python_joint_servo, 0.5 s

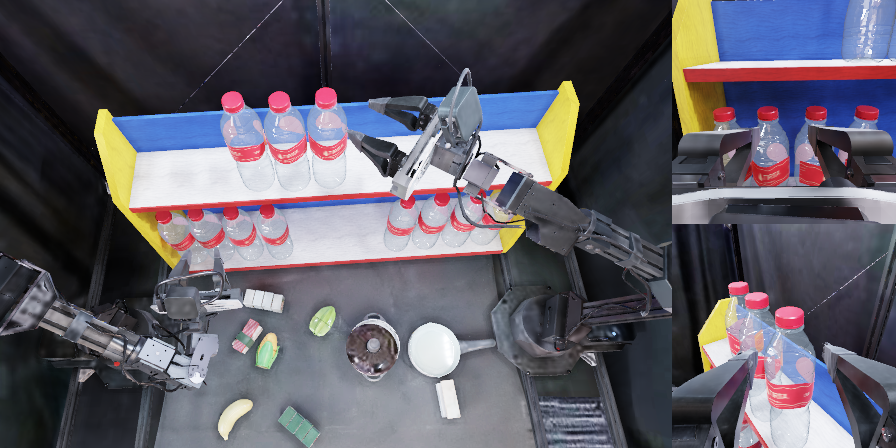R joints -19 -19 -3 -39 25 35, 201 -52 555, 56 83 1, 83 -56 1, 49. L joints -25 -11 42 74 112 -124, 113 245 286, 100 4 -1, 4 -100 -2, 45. Camera -169 -8 1038, 41 0 -91, -3 -100 -1
right.servo_j([-0.340, -0.325, -0.061, -0.675, 0.432, 0.615])
right.gripper.move(0.049)
left.servo_j([-0.435, -0.194, 0.739, 1.297, 1.958, -2.161])
left.gripper.move(0.045)

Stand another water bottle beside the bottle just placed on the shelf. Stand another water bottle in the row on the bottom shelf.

right.servo_j([-0.353, -0.275, -0.131, -0.610, 0.451, 0.555])
right.gripper.move(0.050)
